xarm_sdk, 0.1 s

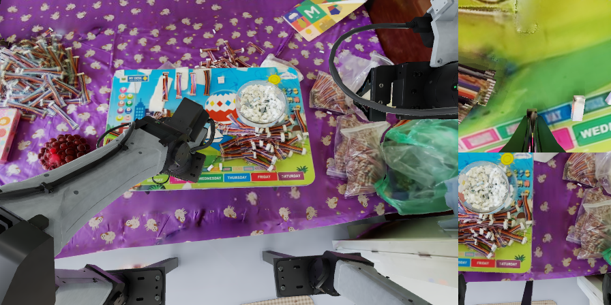R 278 -274 301, 46 2 -89, 1 -100 -1, 98. L 264 74 14, 9 -3 -100, -37 -93 0, 5. Camera 91 -6 612, 33 -5 -94, -6 -100 3
right.set_servo_cartesian([278.2, -274.5, 301.0, -179.2, -27.7, 0.2])
right.set_gripper_position(850)
left.set_servo_cartesian([264.5, 73.7, 13.7, -179.9, -5.7, -21.7])
left.set_gripper_position(46)

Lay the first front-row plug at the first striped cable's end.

right.set_servo_cartesian([278.1, -274.3, 301.1, -179.1, -27.7, 0.2])
left.set_servo_cartesian([260.6, 72.9, 9.5, -180.0, -5.1, -22.1])
left.set_gripper_position(15)
